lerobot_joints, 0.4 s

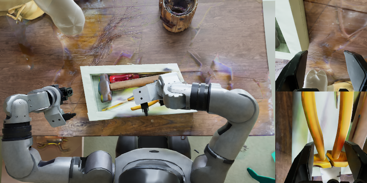R joints -119 -45 89 -18 65 61 45, 224 -26 118, -5 9 -99, 96 27 -2, 40. L joints -131 105 -118 9 31 -79 -44, 224 293 132, 23 1 -97, -20 98 -3, 49. Camera 145 -1 858, 12 6 -99, 2 -100 -6
{"right_j1.pos": -118.6, "right_j2.pos": -44.5, "right_j3.pos": 88.9, "right_j4.pos": -18.5, "right_j5.pos": 65.0, "right_j6.pos": 61.1, "right_j7.pos": 45.1, "right_grip.pos": 49, "left_j1.pos": -131.0, "left_j2.pos": 105.4, "left_j3.pos": -118.0, "left_j4.pos": 8.9, "left_j5.pos": 30.5, "left_j6.pos": -79.0, "left_j7.pos": -43.5, "left_grip.pos": 60}

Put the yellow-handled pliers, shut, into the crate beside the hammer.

{"right_j1.pos": -118.3, "right_j2.pos": -39.7, "right_j3.pos": 86.2, "right_j4.pos": -14.7, "right_j5.pos": 69.9, "right_j6.pos": 65.6, "right_j7.pos": 40.2, "right_grip.pos": 0, "left_j1.pos": -131.0, "left_j2.pos": 105.4, "left_j3.pos": -118.0, "left_j4.pos": 8.9, "left_j5.pos": 30.5, "left_j6.pos": -79.0, "left_j7.pos": -43.5, "left_grip.pos": 60}
